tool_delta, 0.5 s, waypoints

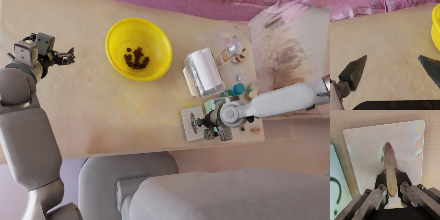R 440 820 116, 0 100 0, -97 0 -23, 16. L -148 717 372, 20 59 78, 97 -1 -24, 88. Camera 850, 33 92 20, 94 -33 0

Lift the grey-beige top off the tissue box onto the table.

R501499515500500499519
